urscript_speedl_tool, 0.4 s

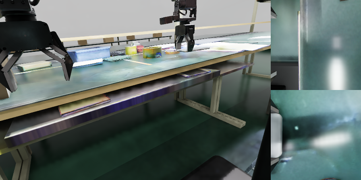R 239 94 765, -1 100 0, -35 0 94, 78. L -203 82 291, 0 100 0, 87 0 50, 90. Camera 126, -3 35 94, 100 9 0

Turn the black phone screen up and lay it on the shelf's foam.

speedl(in_tool([0.001, -0.001, -0.033, 0.02, 0.01, 0.00]), a=5) # right
rq_move(165) # right
speedl(in_tool([0.010, 0.019, -0.005, -0.08, 0.07, 0.04]), a=5) # left
rq_move(40) # left
